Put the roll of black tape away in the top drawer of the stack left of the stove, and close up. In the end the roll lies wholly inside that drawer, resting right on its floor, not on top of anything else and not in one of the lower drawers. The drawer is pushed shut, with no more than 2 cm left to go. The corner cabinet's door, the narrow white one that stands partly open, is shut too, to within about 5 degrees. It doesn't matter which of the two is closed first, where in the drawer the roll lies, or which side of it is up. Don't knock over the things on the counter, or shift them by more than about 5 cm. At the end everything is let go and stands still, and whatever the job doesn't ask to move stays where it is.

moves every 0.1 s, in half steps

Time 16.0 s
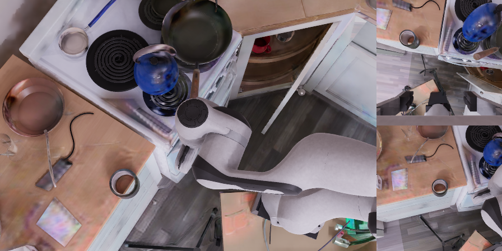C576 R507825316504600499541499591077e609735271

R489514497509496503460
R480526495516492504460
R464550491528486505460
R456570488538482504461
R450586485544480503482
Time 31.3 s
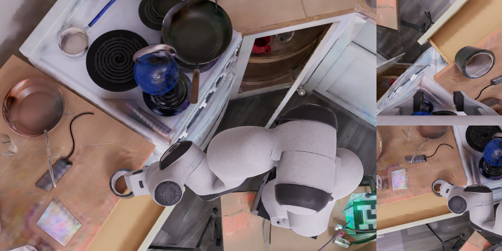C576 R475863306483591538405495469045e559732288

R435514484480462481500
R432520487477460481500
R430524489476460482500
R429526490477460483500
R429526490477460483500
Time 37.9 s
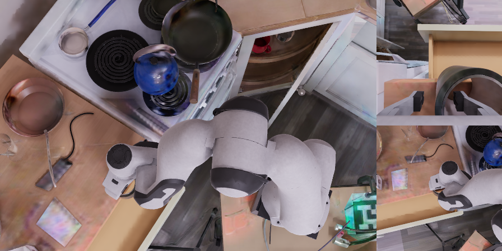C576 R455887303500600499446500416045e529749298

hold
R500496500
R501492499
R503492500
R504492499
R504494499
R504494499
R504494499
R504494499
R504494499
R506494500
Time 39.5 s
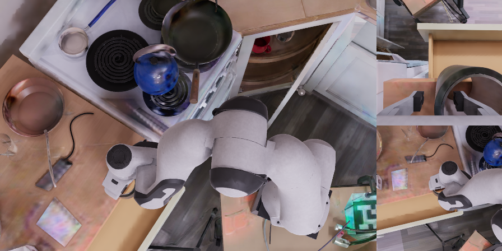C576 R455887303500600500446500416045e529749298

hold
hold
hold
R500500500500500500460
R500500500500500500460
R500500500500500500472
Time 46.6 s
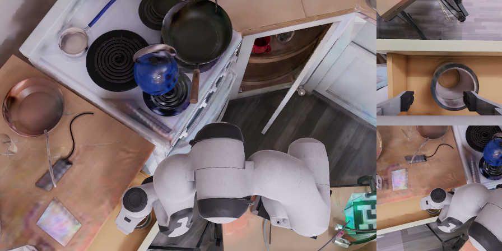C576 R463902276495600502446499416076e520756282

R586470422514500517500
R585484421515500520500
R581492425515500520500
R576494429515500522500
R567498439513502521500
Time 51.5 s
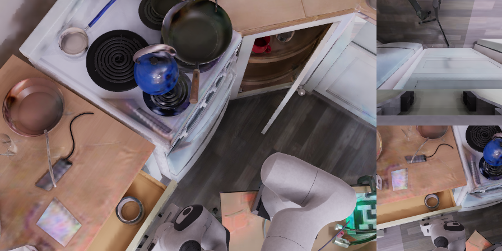C576 R469925263456585528445500416076e533797218

R423502551
R423502551503498503500
R423502551
R425502550
R425502550503498500500
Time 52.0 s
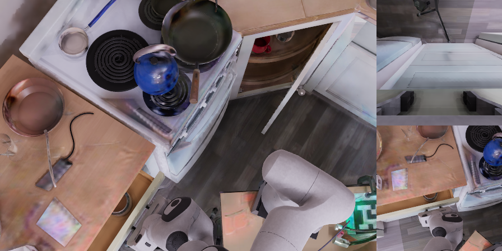C576 R458925270454584529445499416076e526800224

R425502550
R425502550504500501500
R432500545
R437500542
R447500535
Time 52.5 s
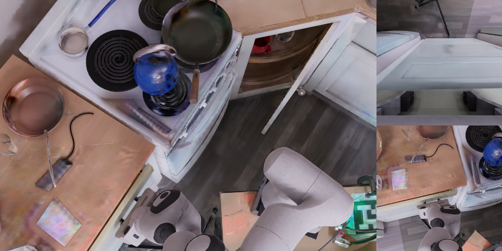C576 R448925277452583530445498416076e520802229

R455500529
R462500525
R468500522504498499500
R469500520
R471500519
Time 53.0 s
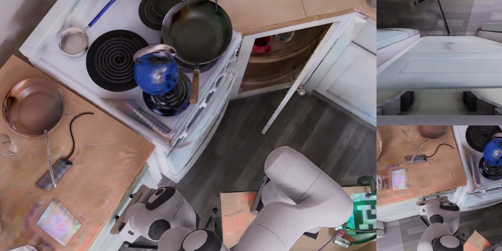C576 R444925279452582530445499416076e517803232

R471500519
R469500520
R469500520
R468500522
R468500522
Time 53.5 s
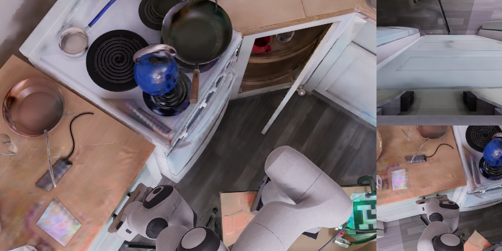C576 R442925281452582530445499416076e516803233

R469500520
R473500519
R476500516
R476500516
R476500516
R476500516
R476500516
R476500516
R476500516
R500484511498498493500
R524468507497498489500
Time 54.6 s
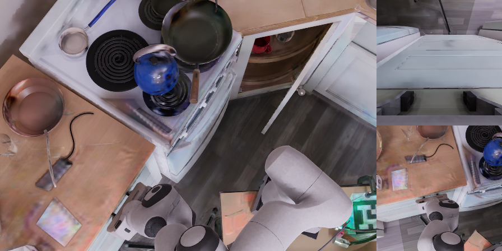C576 R441925281452582530446499416076e516801235

R562440499491500480500
R599412490484502473500
R623388496480504469500
R634374505477508466500
R603398505481506473500
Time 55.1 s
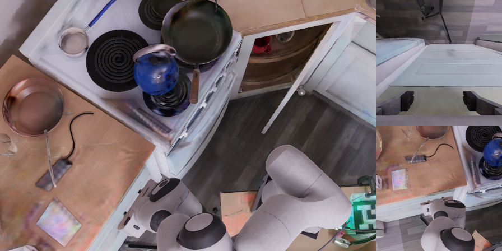C576 R455914282462589525445500417076e516784241

R598396525481508473500
R597396541480508475500
R604390562478510474500
R609378571477510472500
R610370576475512474500
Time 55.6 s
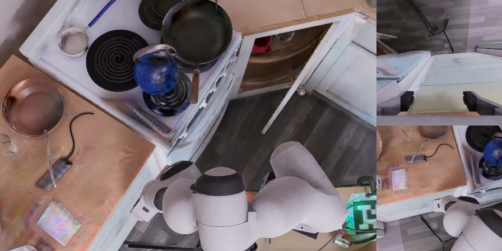C576 R470899293478596518438501421076e522759263

R582392548481506482500
R579388548481506485500
R587388551483506483500
R600386560481506479500e693402594
R585402556487504485500e664422558
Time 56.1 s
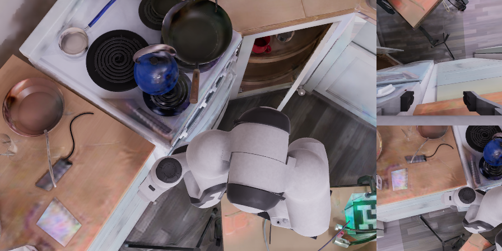C576 R480885302489599508433498426076e540740289

R598394577488508483500e676426511
R611392590490510485500
R608404584493510487500
R598420572496510490500
R589434561497512492500
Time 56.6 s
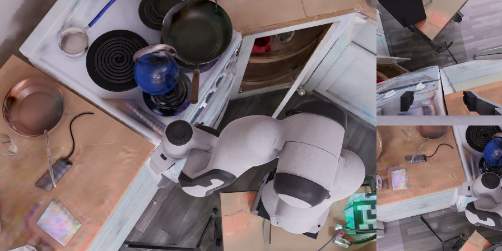C576 R494869318497600501427499432076e563731290

R569456541498508493500
R566466547499510496500
R568470554499512496500
R575468566499514496500
R565472554500512497500
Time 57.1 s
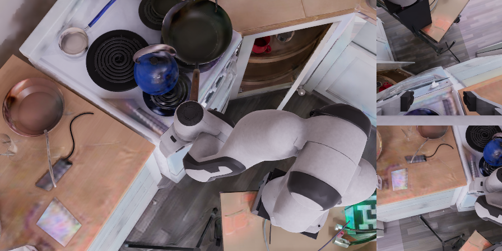C576 R503864329500600500420499440076e571730288

R566470555500512500500
R570472557501512499500
R578472564500514497500
R567476551500510497500
R572478552501510499500
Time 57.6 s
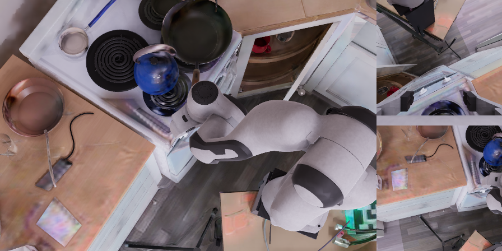C576 R511862341498600499414498449076e575729288

R575480552503512497500
R585482559503514497500
R572484541501508496500
R574490538503508497500
R578494537503510497500
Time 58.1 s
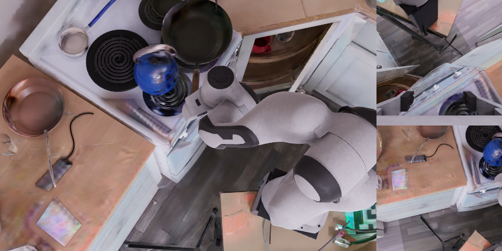C576 R522861351498600500409498459076e578729289

R588498541503514497500
R600506541503514500500
R604514536503514500500
R605520532504512501500
R580518518504508499500
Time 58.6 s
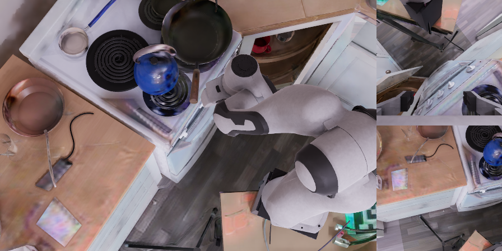C576 R537862360497600501404497471076e580729291

R577524516504508499500
R578530517504508499500
R590536522504510499500
R578532517501506499500
R581534517500508497500
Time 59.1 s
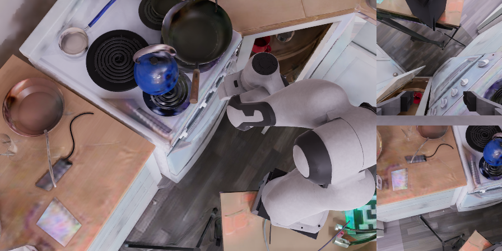C576 R550867366496600504402497479076e580730295

R581534517501510499500
R588536521501512501500
R572530517500508500500
R575532517500508500500
R575532520500510500500
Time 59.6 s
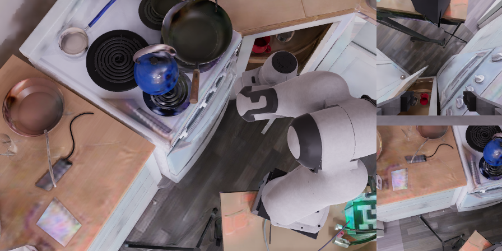C576 R564872370495600505401495488076e578731301

R583534527500512500500
R567530523500510497500
R568532527500510497500
R573534528500510500500
R583536532500512500500
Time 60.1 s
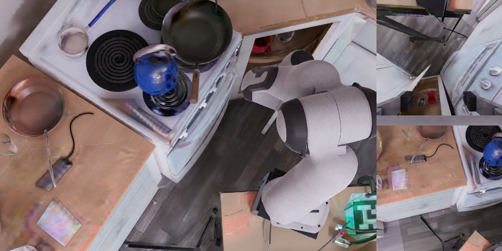C576 R577877374494600508400494497076e575734309

R567530526500508500500
R568532527499510501500
R571532527500512503500
R580534532500512503500
R566528527500508503500
